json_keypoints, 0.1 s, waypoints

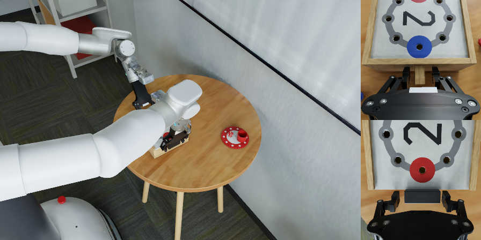R 542 -68 60, -1 20 -98, 100 5 0, 65. L 533 114 49, 2 -62 -79, -100 -4 1, 33. Camera 223 -614 911, 35 56 -75, 86 -51 2
{"right": {"points": [542.7, -92.1, 177.2, 499.2, -70.7, 59.5, 584.5, -66.3, 59.7]}, "left": {"points": [531.1, 188.1, 143.5, 506.9, 113.0, 49.3, 559.5, 114.9, 49.0]}}

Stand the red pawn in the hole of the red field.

{"right": {"points": [517.3, -134.3, 206.0, 487.4, -110.7, 84.3, 572.6, -105.3, 94.9]}, "left": {"points": [521.3, 192.8, 193.8, 497.4, 118.0, 99.0, 551.8, 120.0, 99.3]}}
